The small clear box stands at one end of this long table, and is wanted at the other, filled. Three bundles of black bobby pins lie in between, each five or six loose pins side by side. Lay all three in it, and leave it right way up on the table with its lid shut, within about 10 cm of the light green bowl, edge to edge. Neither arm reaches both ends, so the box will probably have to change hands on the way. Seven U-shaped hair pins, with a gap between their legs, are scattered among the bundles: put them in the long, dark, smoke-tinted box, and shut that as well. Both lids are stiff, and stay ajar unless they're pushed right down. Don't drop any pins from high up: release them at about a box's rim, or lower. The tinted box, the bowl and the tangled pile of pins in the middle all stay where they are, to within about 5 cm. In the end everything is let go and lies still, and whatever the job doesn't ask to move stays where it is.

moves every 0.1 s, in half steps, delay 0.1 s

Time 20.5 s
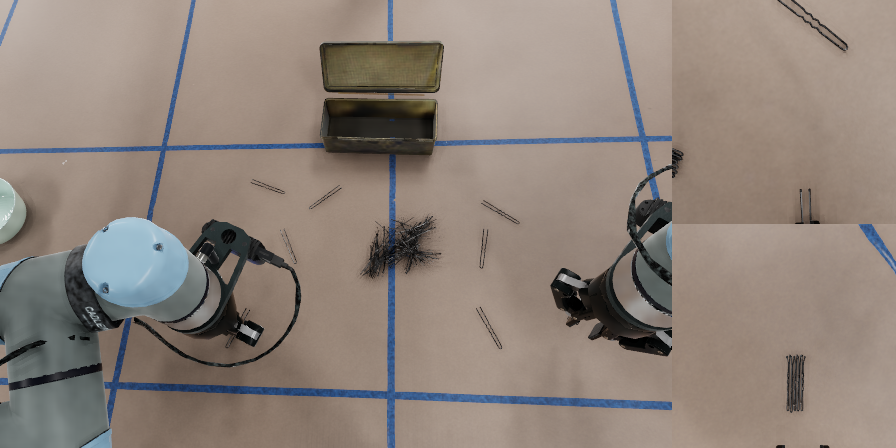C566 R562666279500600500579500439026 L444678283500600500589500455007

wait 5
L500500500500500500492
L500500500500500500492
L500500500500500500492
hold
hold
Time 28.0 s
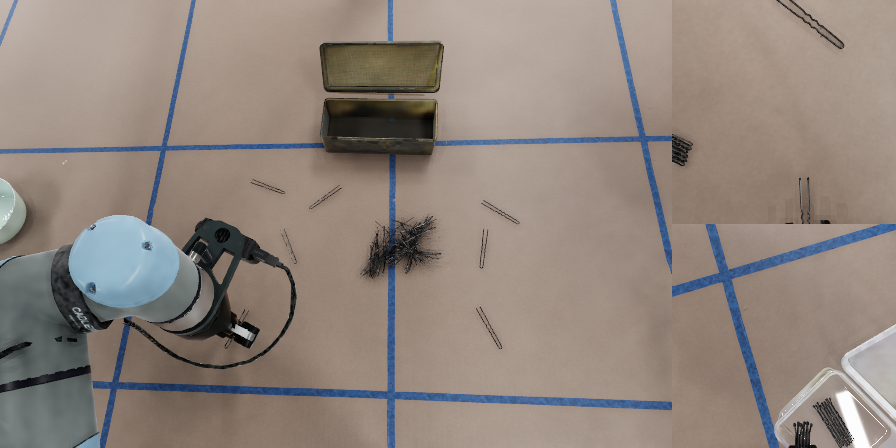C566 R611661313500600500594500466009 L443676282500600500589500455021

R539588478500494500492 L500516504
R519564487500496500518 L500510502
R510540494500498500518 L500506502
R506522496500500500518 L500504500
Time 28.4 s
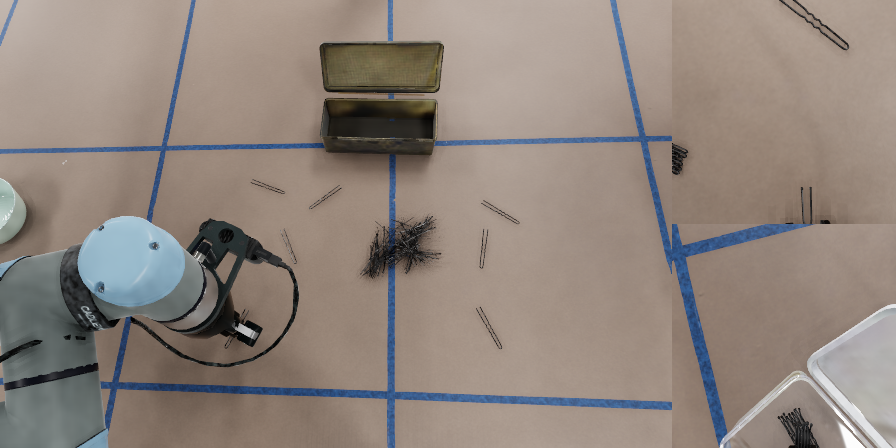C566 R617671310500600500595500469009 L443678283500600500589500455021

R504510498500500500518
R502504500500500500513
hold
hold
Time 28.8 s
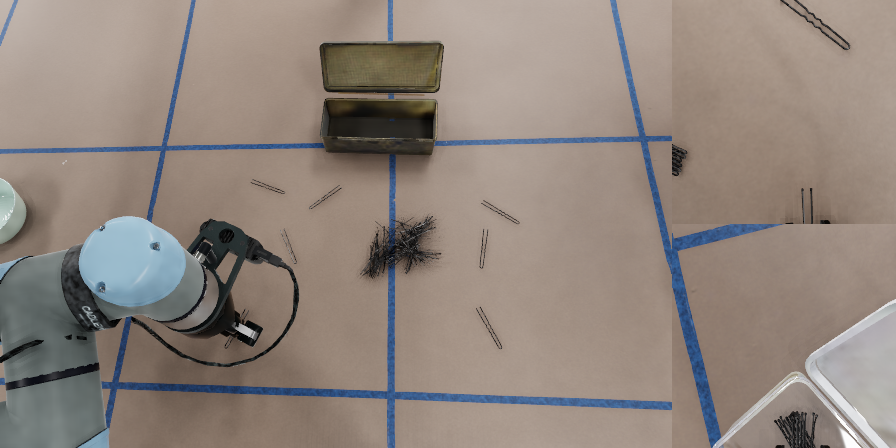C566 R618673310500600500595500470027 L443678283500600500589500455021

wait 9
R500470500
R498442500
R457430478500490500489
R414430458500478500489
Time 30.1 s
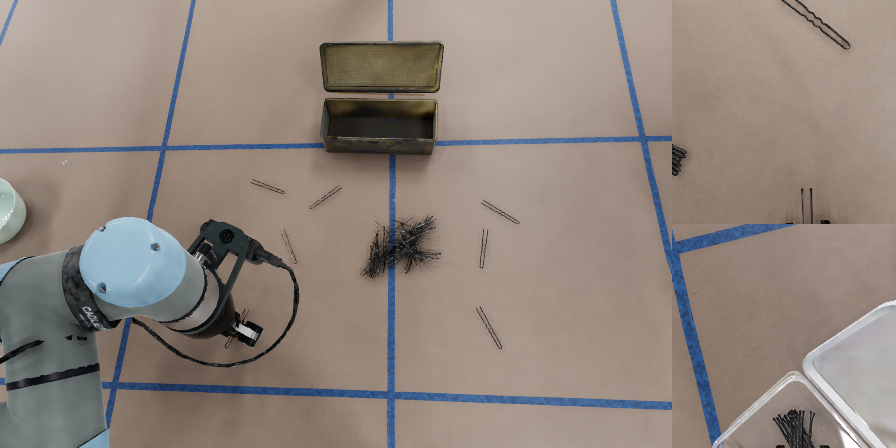C566 R618670310500600500595500470027 L443678283500600500589500455021

R371450436500466500489
R338472420500458500490
R317488411500452500495
R307498405500450500500
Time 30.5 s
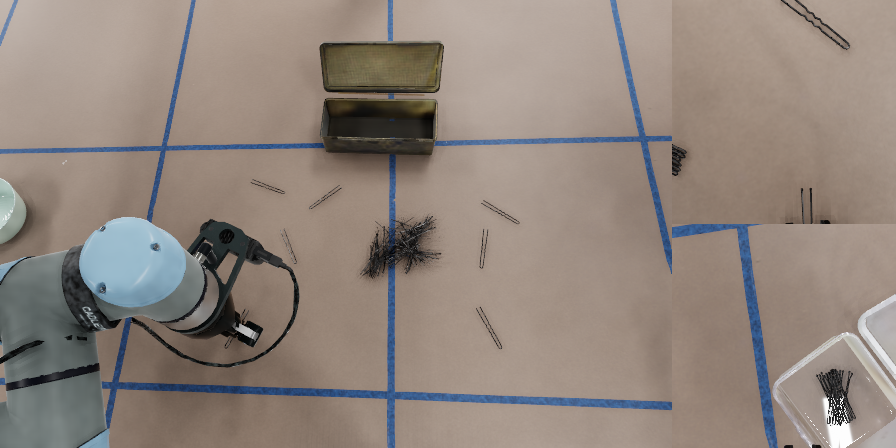C566 R605664303500600500598500481016 L443678283500600500589500455021

R301504403500448500500
R299506402500448500500
R299508402500448502500
R299508400500448502500
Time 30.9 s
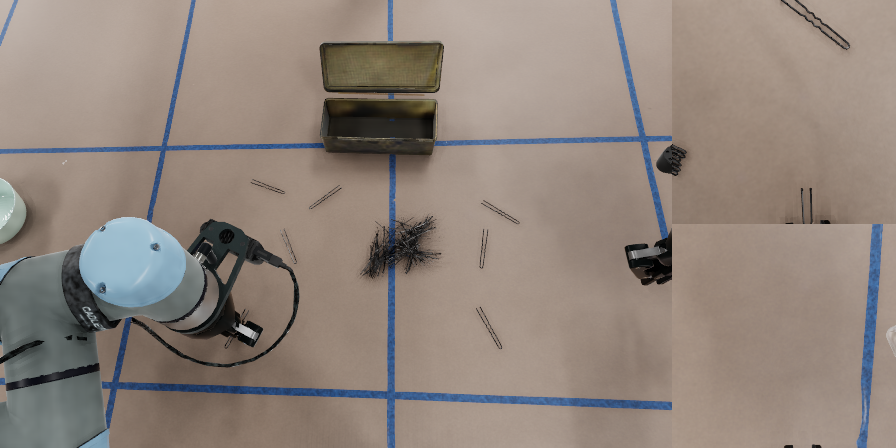C566 R582664293501600500600499502016 L443678283500600500589500455021

R299508400500448502500 L500502502
R299508400500448502500
R313506407500452500500
R328506412500456500500
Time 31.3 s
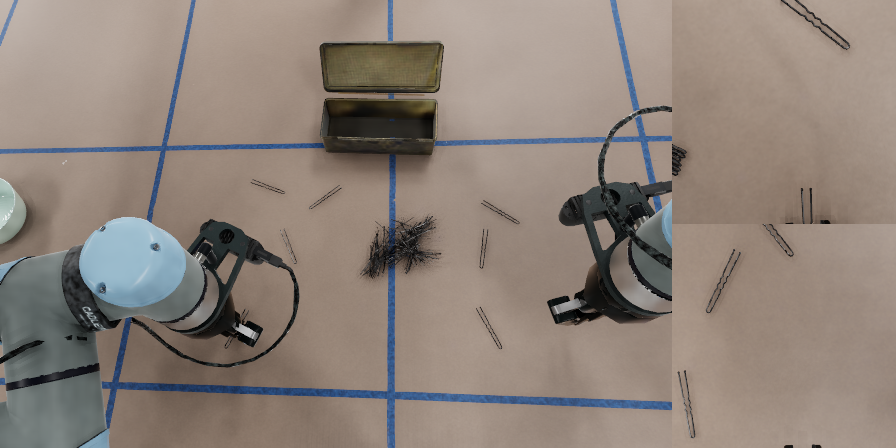C566 R558665281500600500597500523016 L443678283500600500589500455021

R375506436500468500500
R418504456500478500500
R453504474500488500500
R475502487500494500500
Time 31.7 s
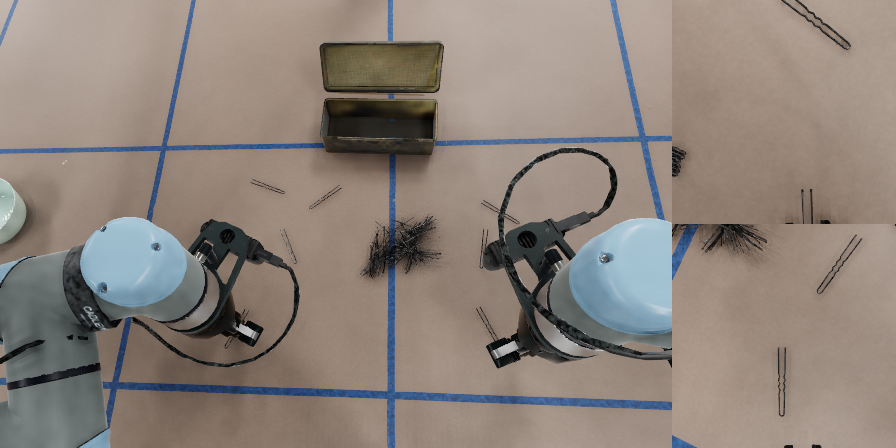C566 R542666273500600500593500537016 L443678283500600500589500455021

R488502493
R494502496
R498502496
hold
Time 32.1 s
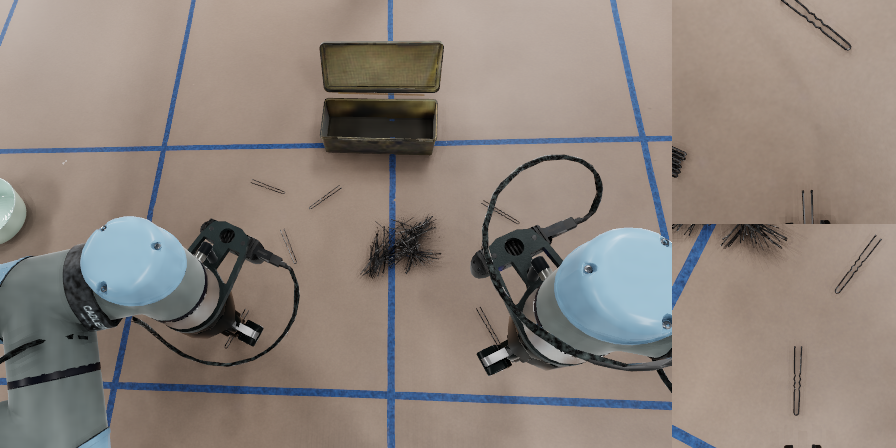C566 R540666272500600500592500539016 L443678283500600500589500455021

hold
hold
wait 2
L500500498500498500486
L500500498500498500486
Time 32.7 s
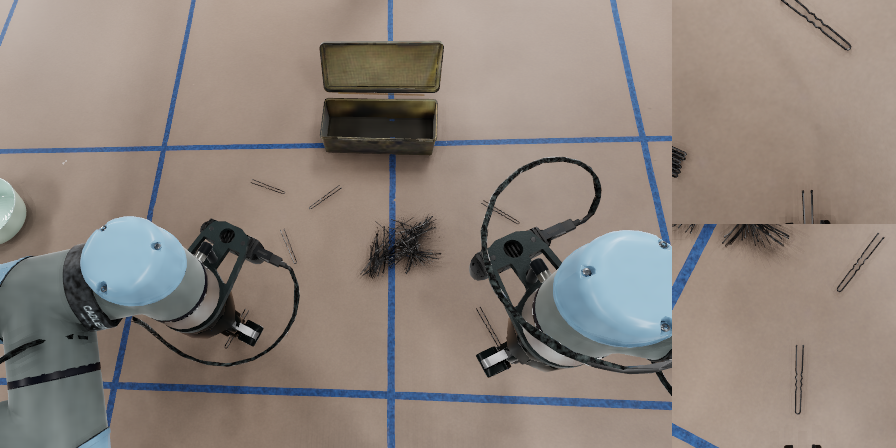C566 R540666271500600500592500539016 L443678283500600500589500455021

L500500498500500500486
hold
hold
hold
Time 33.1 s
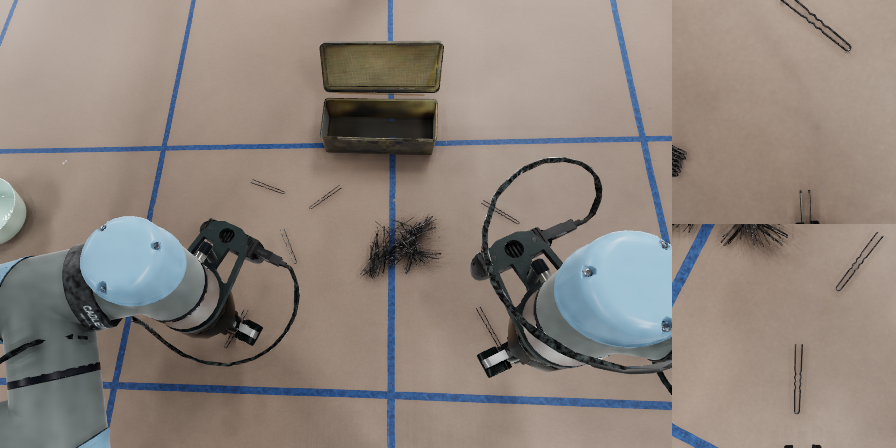C566 R540666271500600500592500539016 L444678283500600500589500455007

hold
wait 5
L500500502500498500493
L500500502500498500493
L500500502500498500493
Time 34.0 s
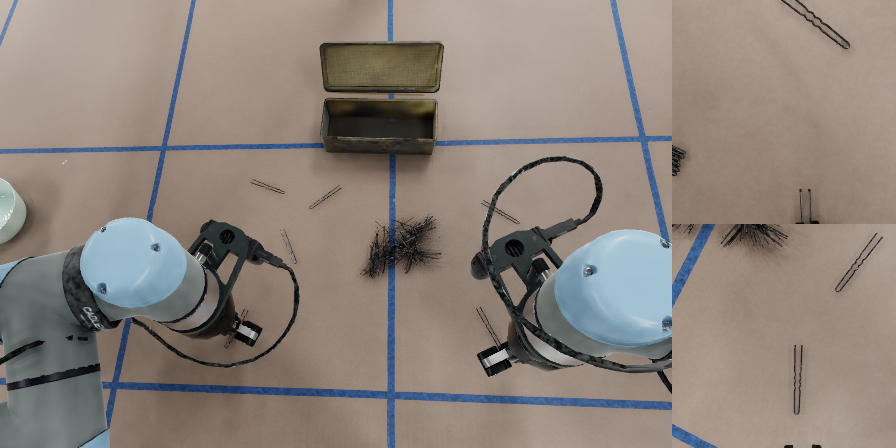C566 R540666271500600500592500539016 L443678283500600500589500455007

hold
L498498500
L498496500
hold
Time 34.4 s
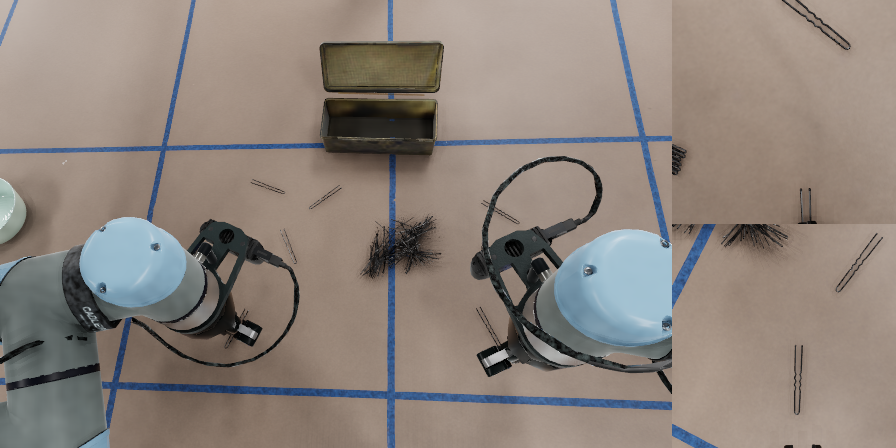C566 R540666271500600500592500539016 L443678283500600500589500455003

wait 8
L504476508500504500496
L509452516
L529424553504520498496
L550402588506532498496
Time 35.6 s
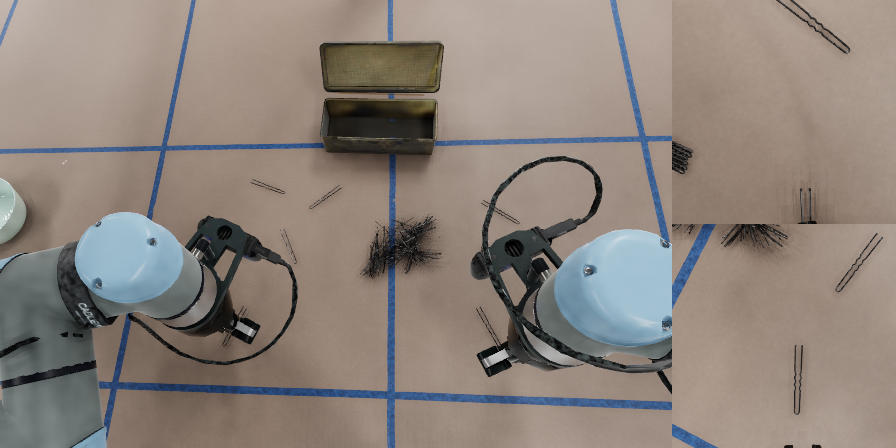C566 R540666271500600500592500539016 L443676284500600500589500455003

L568394621510544498496
L581392642510550498496
L590404660512556497496
L596420670512558497496
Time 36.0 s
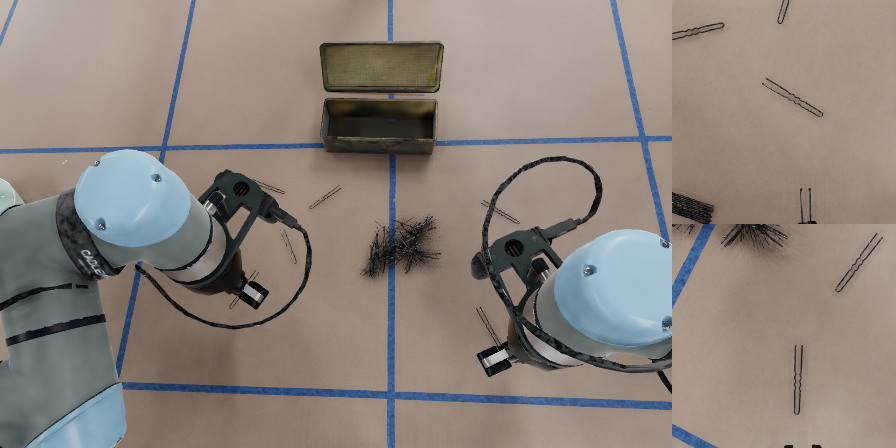C566 R540666271500600500592500539016 L450664296501600503581501441002

L599442679512558497500
L603460683512558497500
R491518520 L603478687512558497500
R500500500 L500500500500500500500
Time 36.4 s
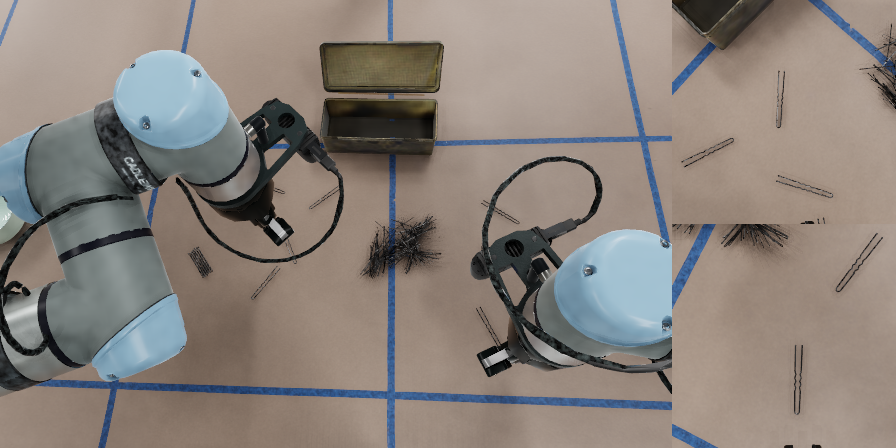C566 R540666271500600500592500539016 L462656317503600507565504424000

L500500500500500500500
R502494496 L482502467498490500500
R504494496 L489502477498494500500
R502496498 L496500490
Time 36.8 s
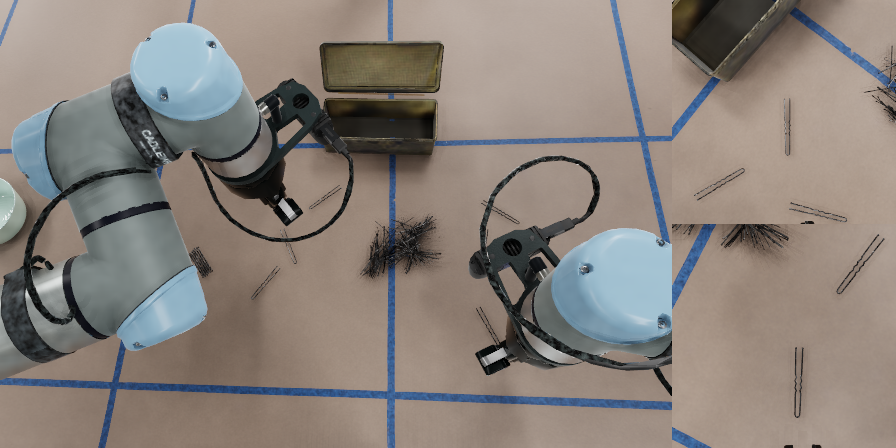C566 R539666272500600500592500539016 L464656321504600508562504422000

L500502494
L500502494
L502502496
L502502496
hold
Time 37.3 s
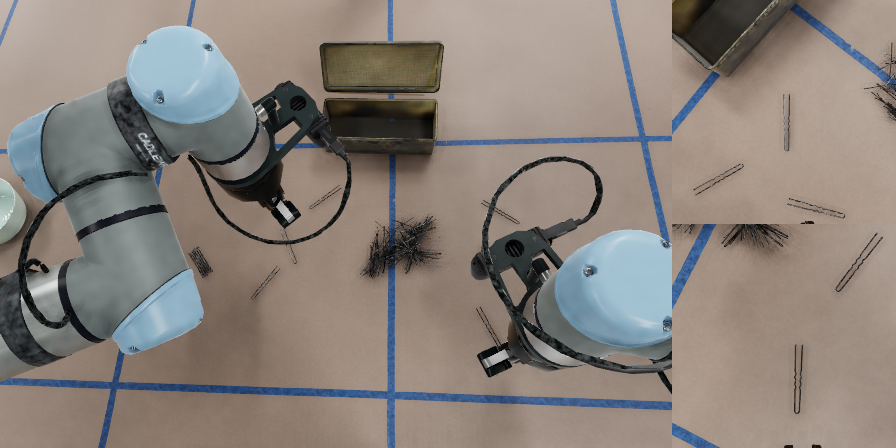C566 R540666271500600500592500539016 L463656320504600508562504422000

hold
hold
hold
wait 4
R498500498 L487506481498496502515
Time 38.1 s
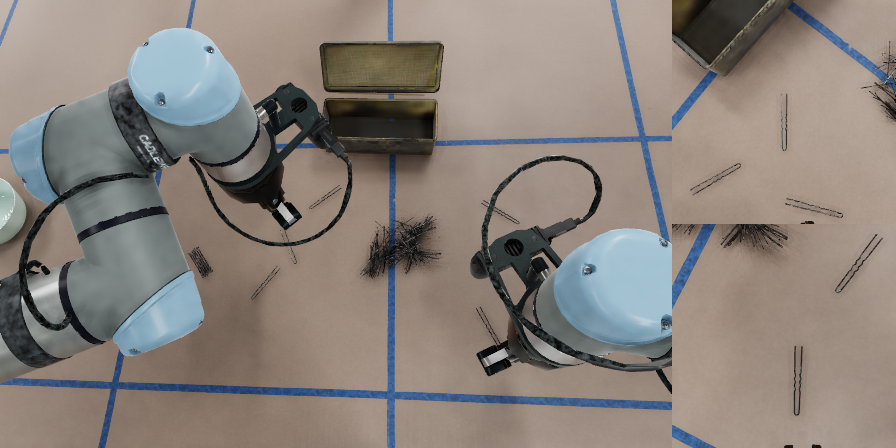C566 R540666272500600500592500539016 L463656319504600508562504422000

R496500500 L476514459498490502515
R489518521 L454526422494482502515
R480536539 L437538393492476504515
R475552557 L424546374490472504500
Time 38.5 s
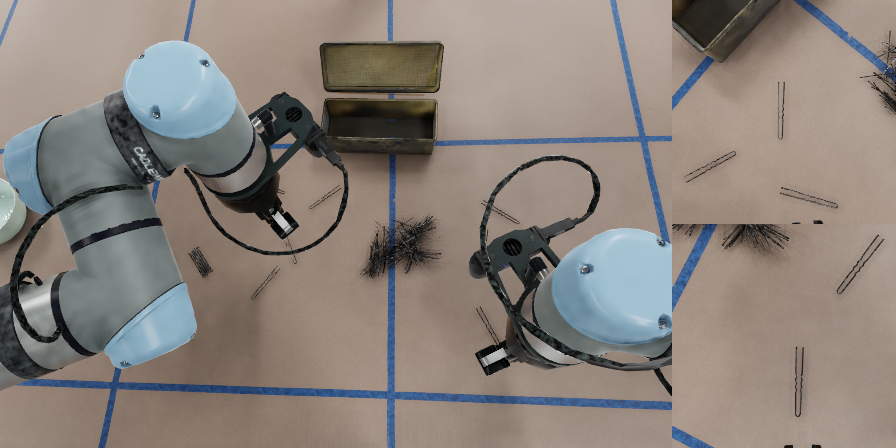C566 R539667272500600500592500539016 L461657315503600507565503424013

R471562569 L417550360488468505500
R477560557 L424544372490470504500
R484554543 L432540385490474502500
R489542525 L452526420494482502500
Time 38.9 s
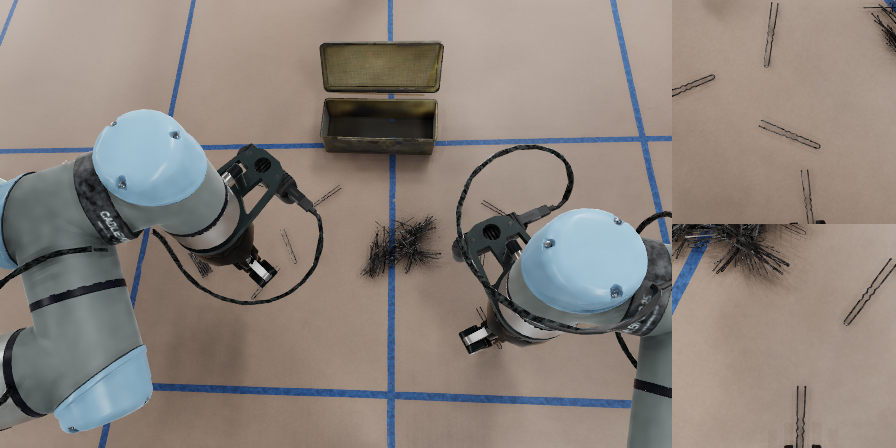C566 R536673279500600500592500539016 L452663300501600502574501433015

R495532512 L469516447496488500500
R498522506 L483508471498494500500
R498514502 L491504486
R500508502500502500492 L496502494
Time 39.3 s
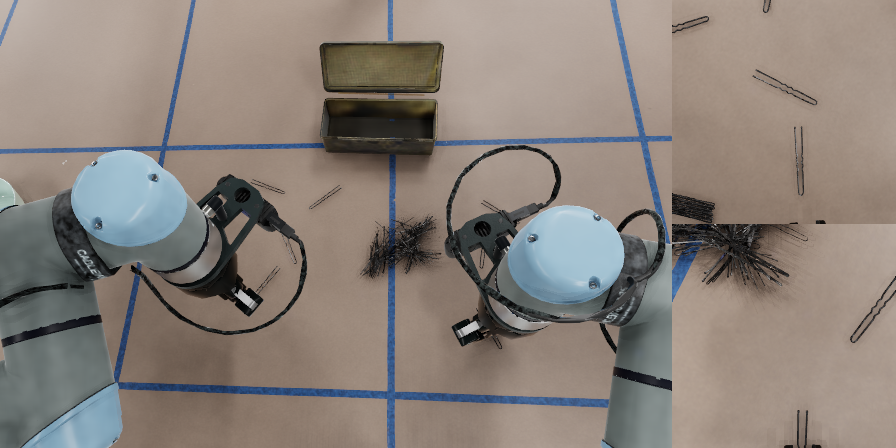C566 R535678281500600500592500539016 L447666292500600500578500437015

R500504500500502500492
R500502500500502500492
hold
hold
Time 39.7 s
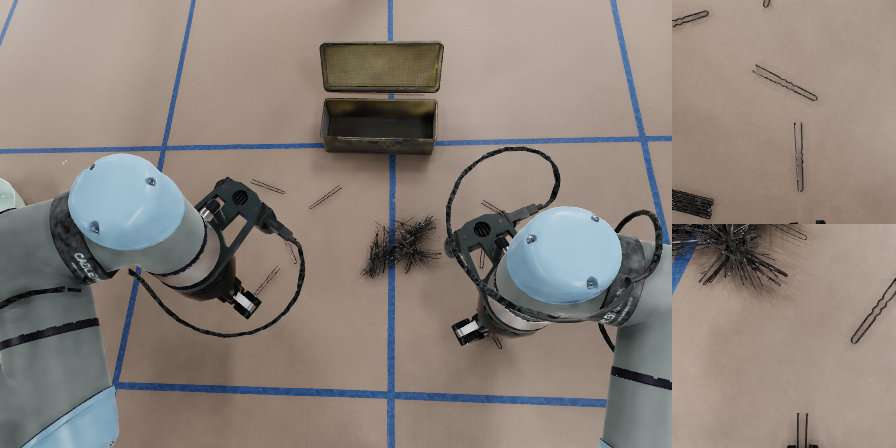C566 R535678282500600500592500539010 L447666291500600500578500437015

hold
hold
R500500500500500500493
R500500500500500500493
R500500500500500500493
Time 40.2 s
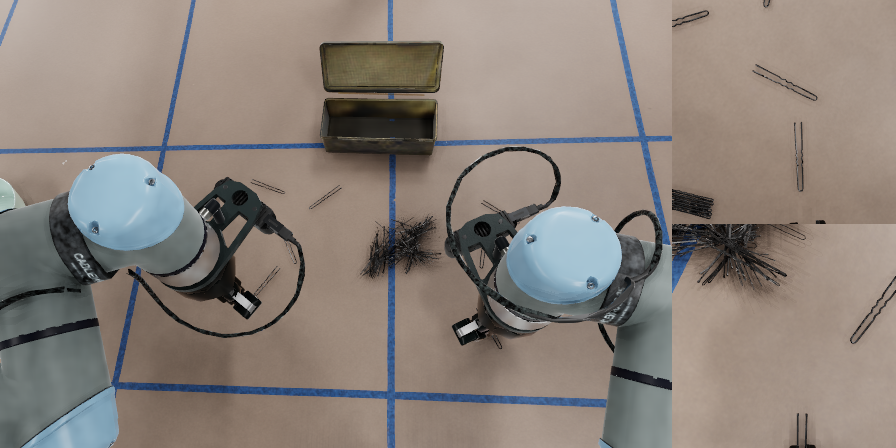C566 R535678282500600500592500538008 L447666291500600500578500437015

hold
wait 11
R496474508500496500496
R495446516
R483414557504482500496
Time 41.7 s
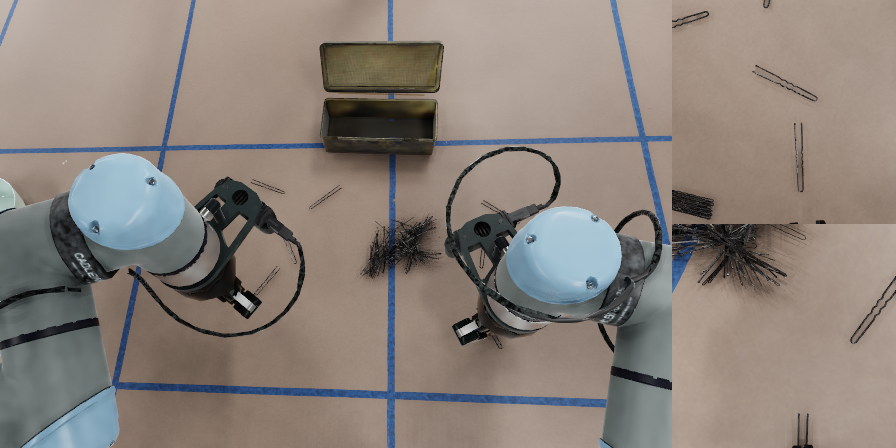C566 R535678282500600500592500538004 L447666292500600500578500437015

R471390598506468502496
R460382634510458502496
R452382663512450503496
R447400683512446503496
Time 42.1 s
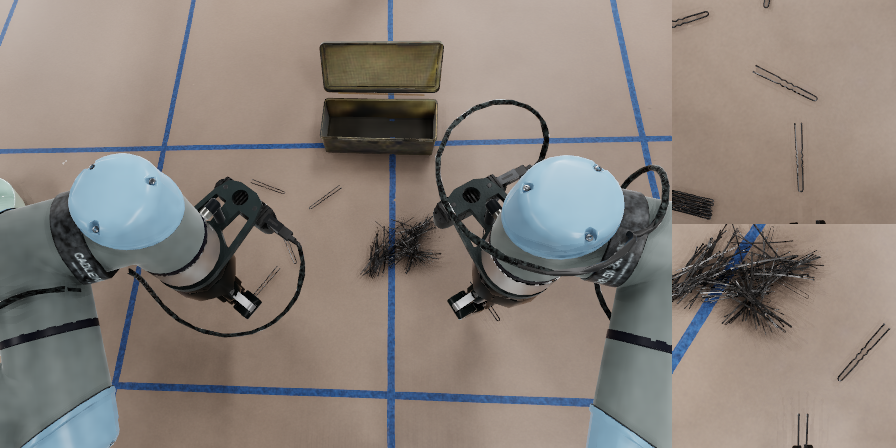C566 R532667291500600502588499548004 L447666292500600500578500437015

R443420697514442503496
R440448707514442503496 L513518515
R438468713514442503496 L528534533
R436486715514442503496 L540552548
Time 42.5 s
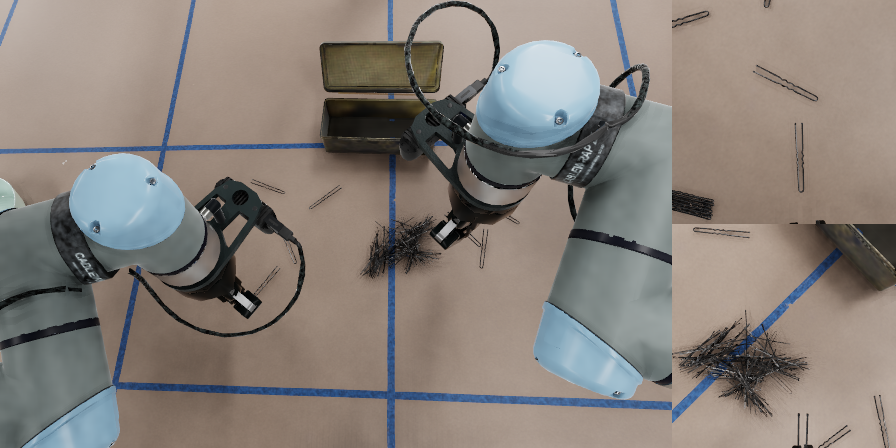C566 R525657314497600507574497567004 L447667292500600500578500437015

R436500717512444503496 L547562558
R436512715512444501496 L540558548
R438522715512444501496 L530552537
R447544681510454502496 L519540521
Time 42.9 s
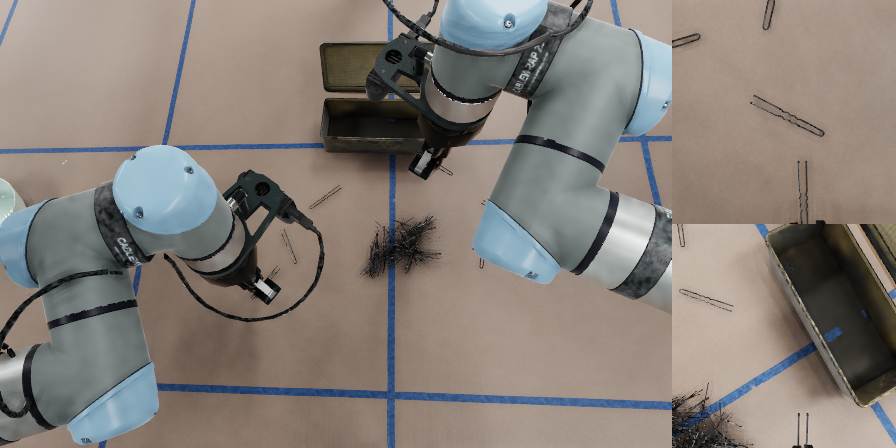C566 R517657339493599511556494582004 L452673298500600500578500437015

R455564646508464502496 L511530512
R469570600506476502496 L506522506
R479570563504486502496 L504514502
R488552537502492502514 L502510500500500500492
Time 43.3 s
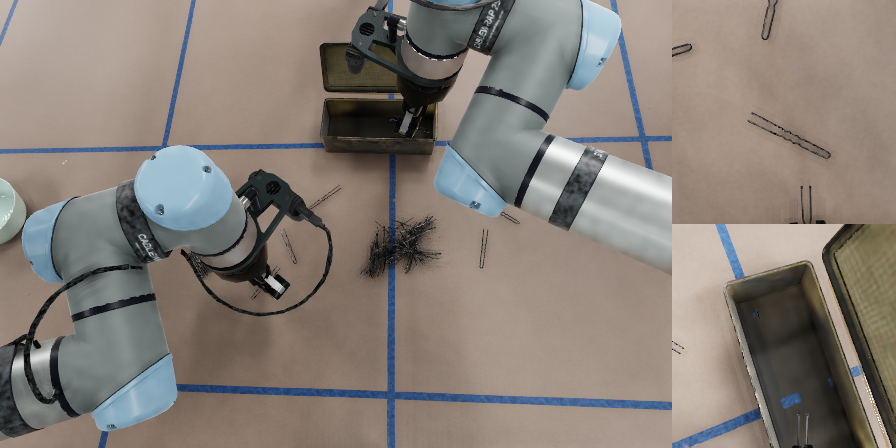C566 R511664358491599514542491590004 L453677300500600500578500437015

R495534520502496500512 L502506500500500500492
R496518510500498500512 L502504500500500500492
R498508504500500500512 L502502498
R498504502500500500506
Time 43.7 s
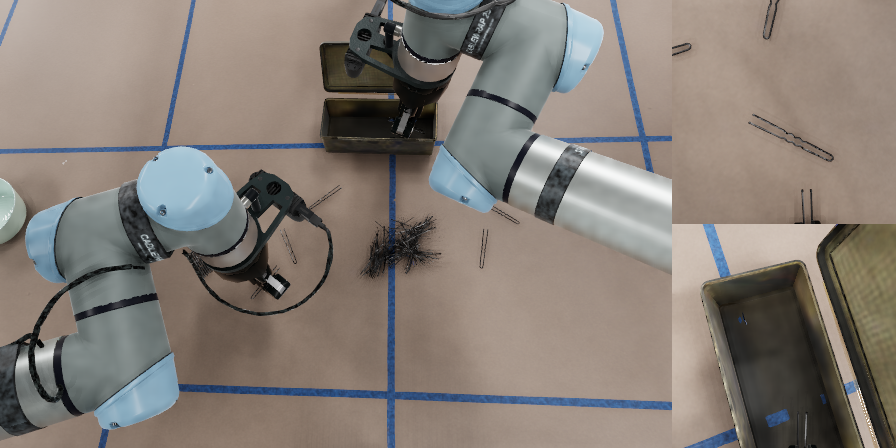C566 R511669361490599514540491591013 L453678300500600500578500438008

hold
hold
hold
hold
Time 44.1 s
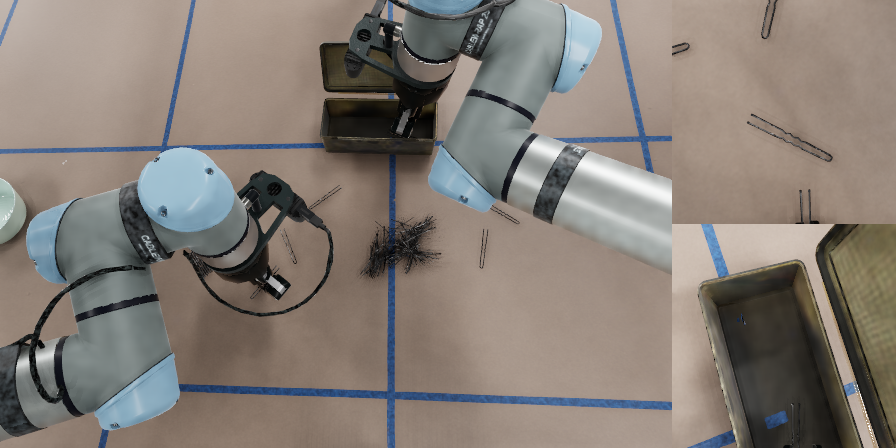C566 R511669362490599514540491591016 L454678300500600500578500438007

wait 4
L500500502500500500493
L500500502500500500493
L500500500500500500493
hold
L500500500500500500495
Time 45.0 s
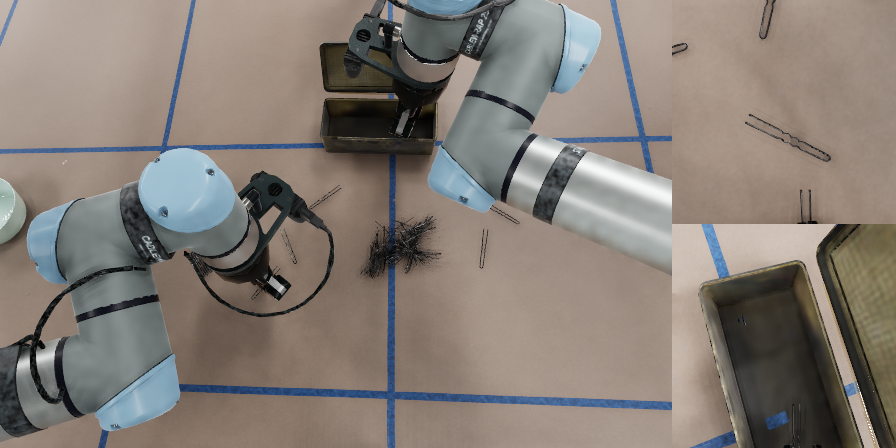C566 R510669362490599514540491591016 L454678300500600500578500437004

L500500500500500500495
L500500500500500500495
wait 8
R504470494
R508440490
R537400472498506500521 L504472508500502500495
R566368457498512500521 L509442516500506500495
R595352439496520498521 L529408553504520498495
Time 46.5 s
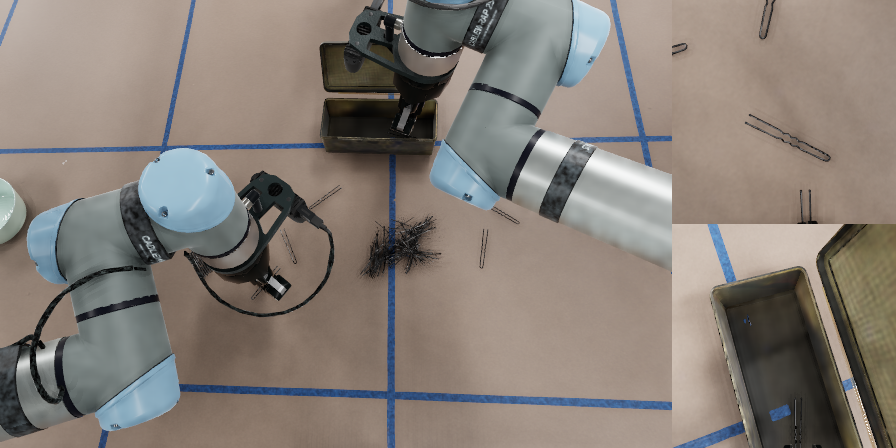C566 R512663360490599514541491591016 L454678300500600500578500437004

R619344426494526498521 L546380588508532498495
R638354413494528498511 L566376625512544495495
R652366405492530498500 L581378650514552495495
R667390396492532498500 L592402672514556495495
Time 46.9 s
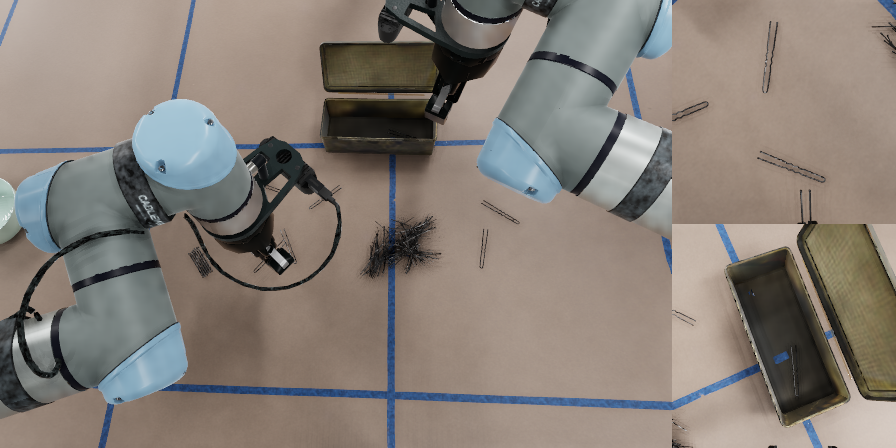C566 R524646352492599513549493587037 L459665309501600503570501429004

R677412391492534498500 L599428685514558495495
R685438385492534498500 L604458695514558495495
R689460383492532498500 L608482701516560495495
R690476381492532498500 L608502703516558495495
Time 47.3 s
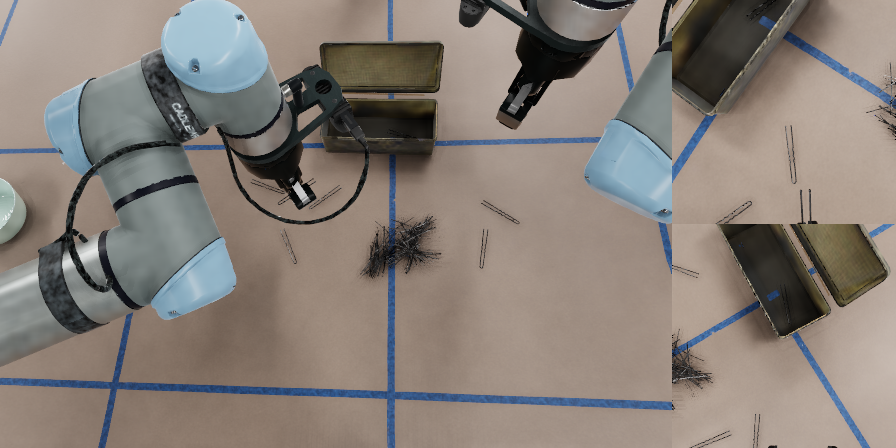C566 R545635339494599510560495580037 L470656330504600508552504414004

R692486381492532498500 L608518703516558495495
R692492379492532498500 L592544672512548497495
R692494379492532498500 L575566641510538498495
R692502379492532498500 L553572598506524498495
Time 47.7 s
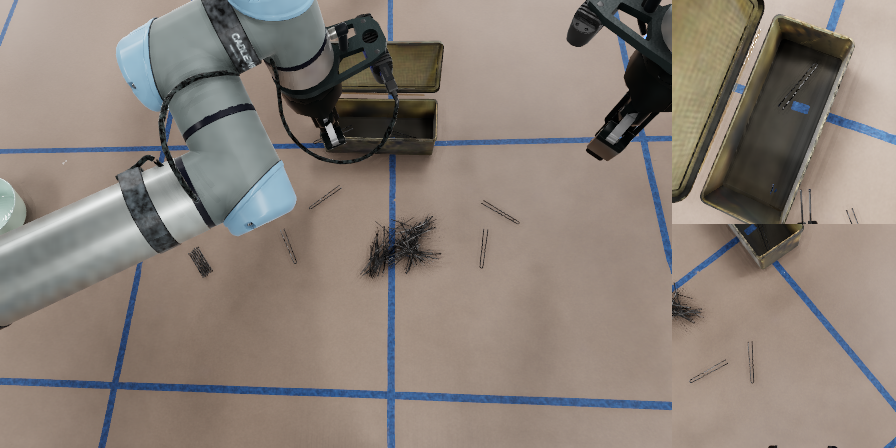C566 R568633325496600507570497571037 L483659353509599512531509405004

R690510379492532498500 L533574562504514498495
R688528381492532498500 L518554537502508500514
R685544383494532498500 L509536520502504500511
R679568387494532498500 L504520510500502500511
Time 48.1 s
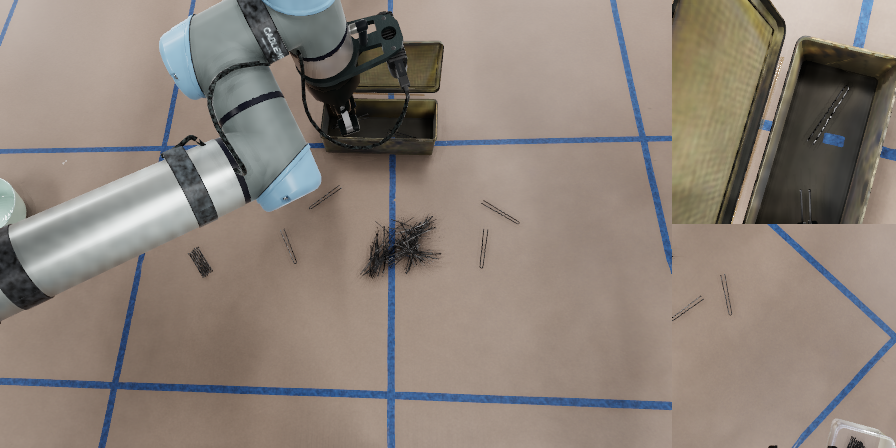C566 R591635310498600504579499562037 L488667363510599513523511403004

R673586392494530498500 L504510502500502500511
R649590403494528498500 L504506498
R630588416494524498500 L504504498
R593564441496518498500 L504502498
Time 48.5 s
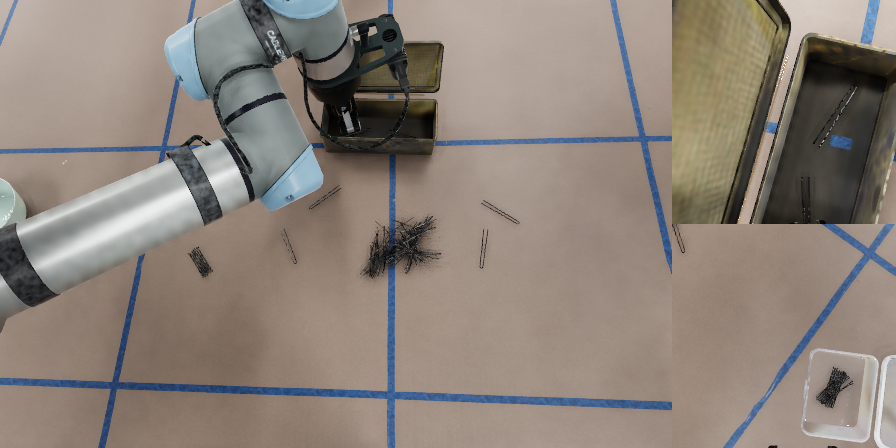C566 R611644298499600502586500551037 L488669364510599514522511403015

R560542461496512498500
R533524478498506498500
R517512489
R508506496
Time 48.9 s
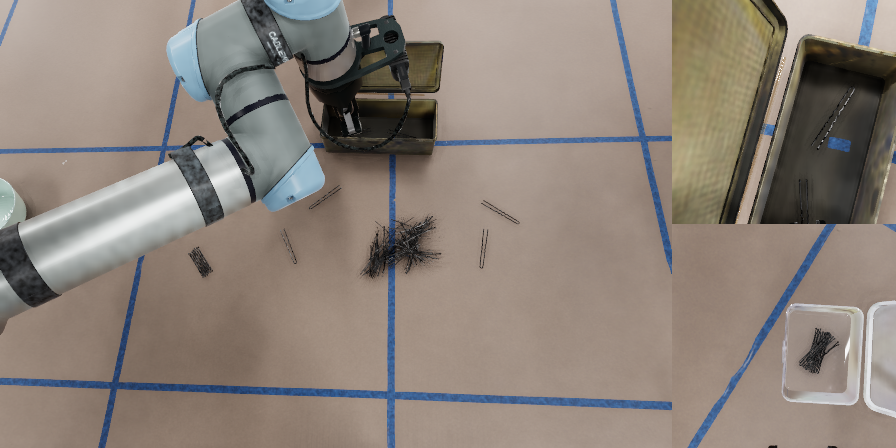C566 R620650292500600500589500546037 L489669363510599513522511403015

R504504498
hold
hold
hold
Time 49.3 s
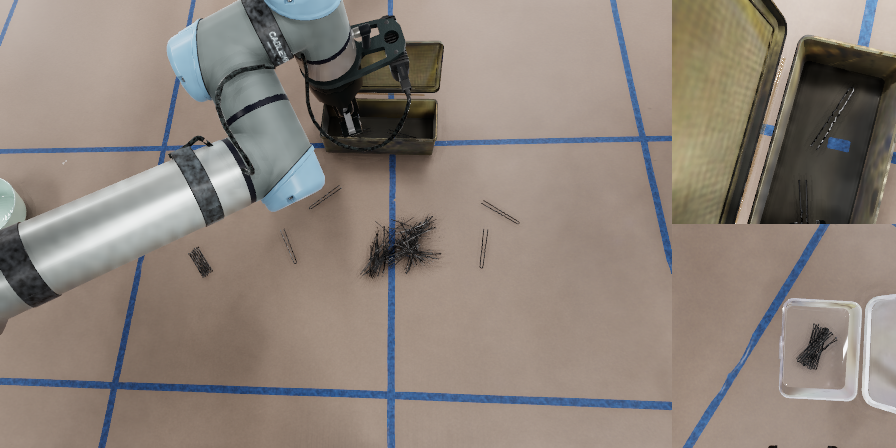C566 R621651291500600500589500546037 L489669363510599513522511403015

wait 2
R485512517 L496474496
R472526533 L492448490
R451544556 L480442463498474500500
R435558573 L465442438494450500500
R434568575 L454462408492420498500
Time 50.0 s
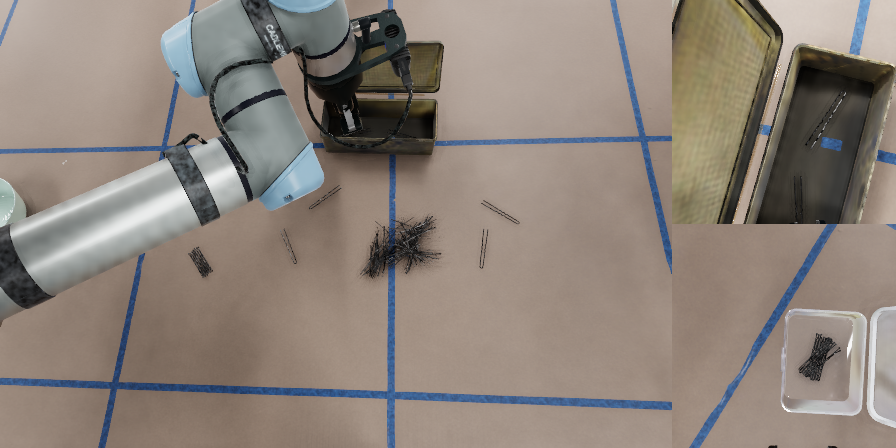C566 R618653295500600500589500546037 L488664361510599513524511404015

R433576573 L448484384490398498500
R451580556 L446502366488386499500
R464584538 L443510359486378497500
R477582523 L441516355486374497500
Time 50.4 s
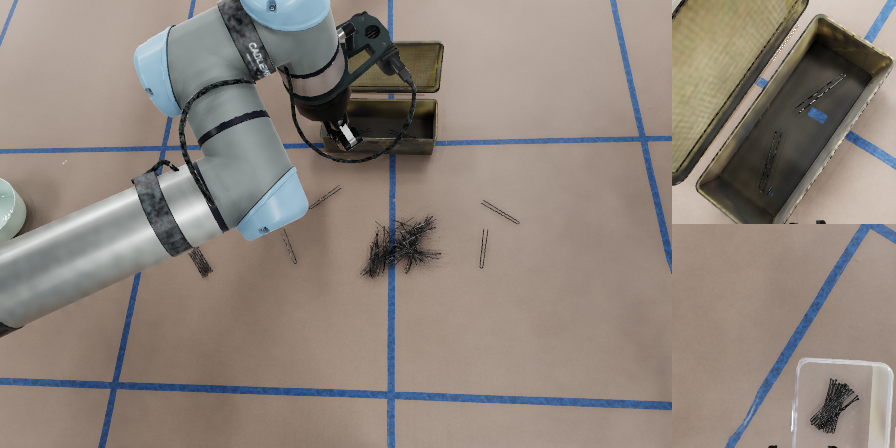C566 R611662303500600500589500546037 L483661349506599512559507419015

R487580513 L441518353486372497500
R492560506500502500464 L441518353486372499500
R496540502500502500464 L441518353486372499500
R498522502500502500464 L443518353486372499500
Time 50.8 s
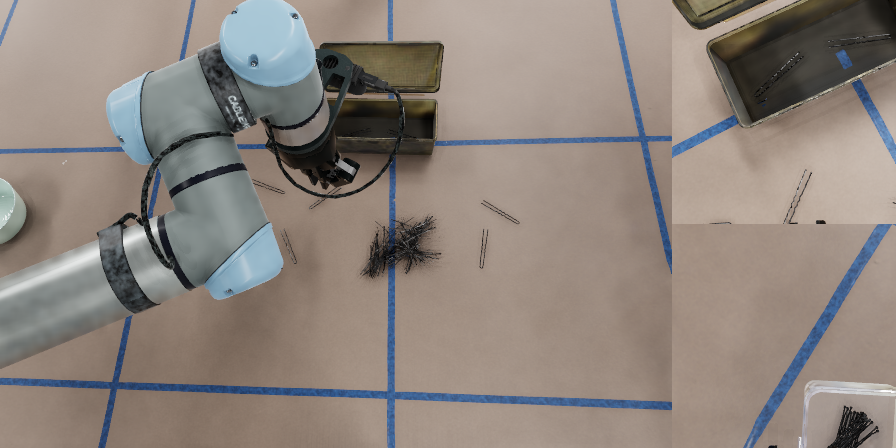C566 R609671305500600500589500546037 L476663332502600508591502460015

R498510500 L443518351486372499500
R498504500500500500474 L447518362488382499500
R498502500500500502490 L452516374488392499500
L464512410492422498500
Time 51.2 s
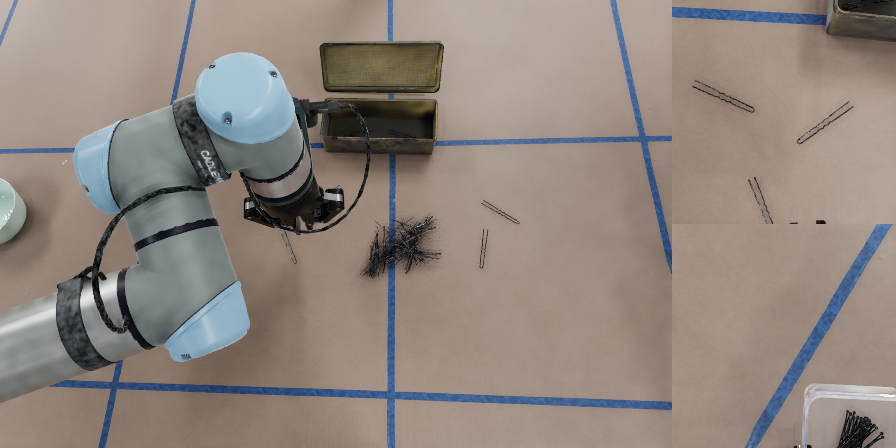C566 R609673305500600500589500545002 L470665314500600503599500511015

L475508441494448500500
L484506467496472500500
L491504482498486500500
L496504492500494500500
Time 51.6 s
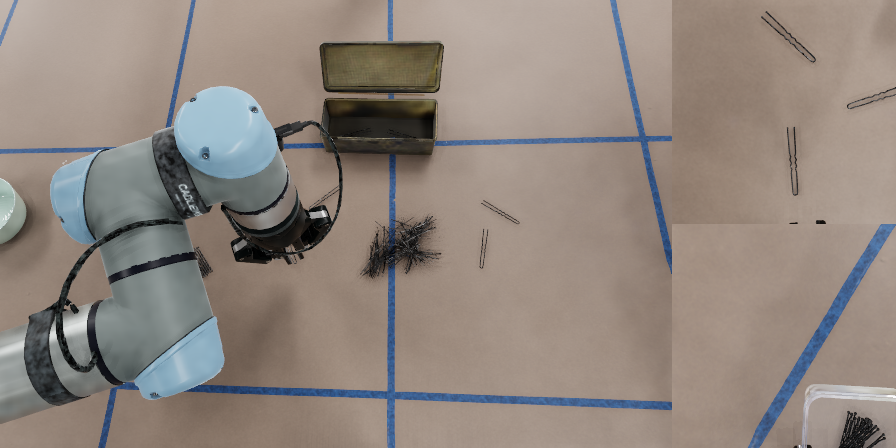C566 R609673305500600500589500545002 L467665306500600500593500536015

L496502496
hold
hold
hold
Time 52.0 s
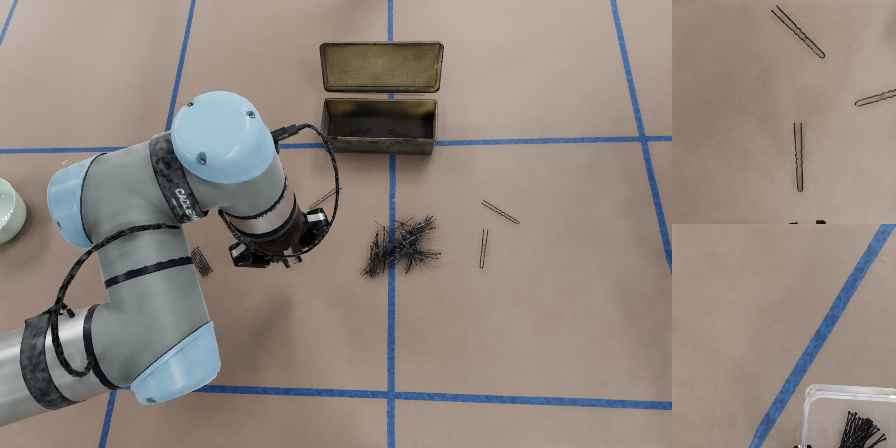C566 R609673305500600500589500545002 L466666305500600500592500538015

hold
hold
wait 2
R502472498
R500442498
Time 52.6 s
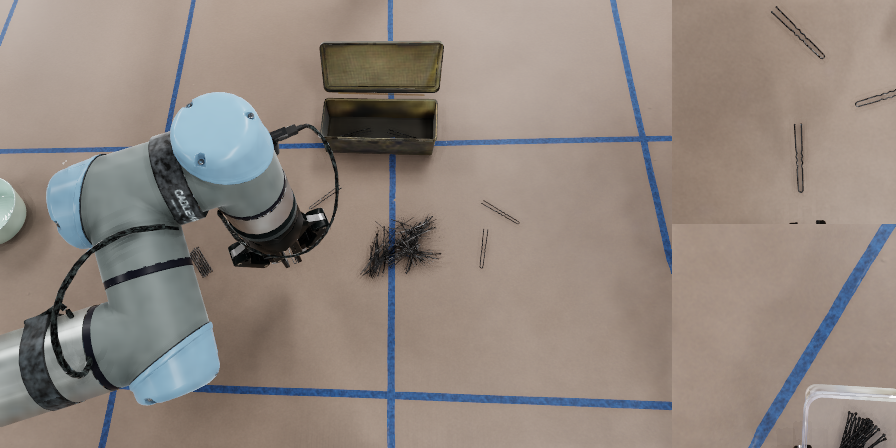C566 R609673305500600500589500545002 L466666305500600500593500538015

R473434487500476498498
R445432479500450500498
R414450466500424500498
R390466457500404500498
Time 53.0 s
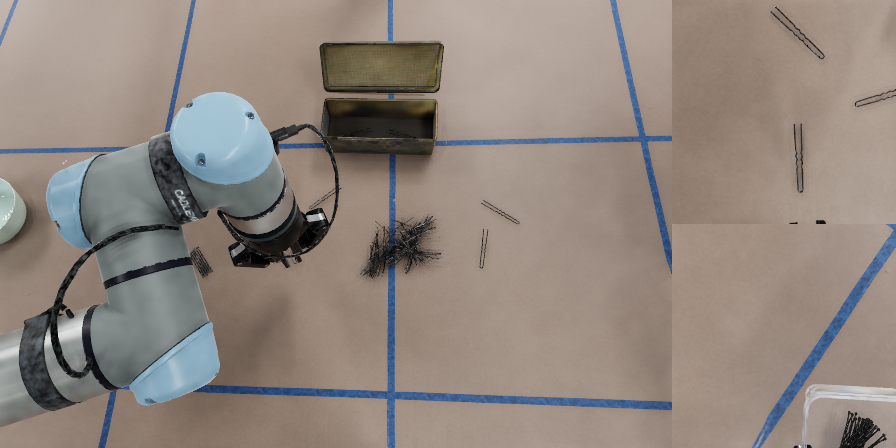C566 R606667304500600500585500552002 L466666305500600500593500538015

R374480452500394500498
R365488448500388500498
R363492447500384500498
R361494447500382500498
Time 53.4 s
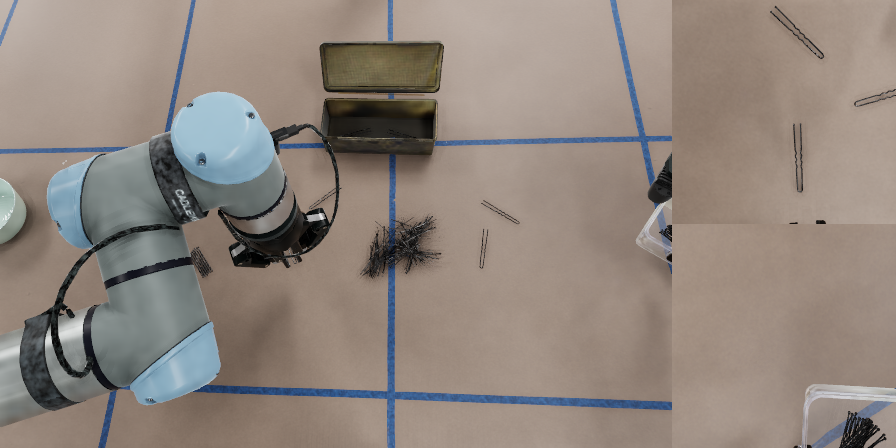C566 R592664299500600500557500582002 L466666305500600500593500538015

R361494447500382500498
R359494447500382500498
R359494447500382500498
R359494445500382500498
